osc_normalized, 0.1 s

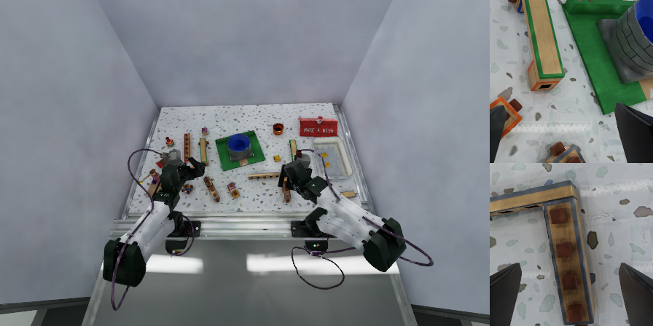R 198 -207 83, 69 5 -72, -10 -98 -16, 77. L 269 235 111, 93 -18 -31, -5 -91 40, 86. Camera -208 -47 932, 51 5 -86, 1 -100 -5

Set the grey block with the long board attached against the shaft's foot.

[-0.030, 0.049, -0.009, -0.028, -0.016, 0.098, -0.33, 0.000, 0.000, 0.000, 0.000, 0.000, 0.000, -1.00]
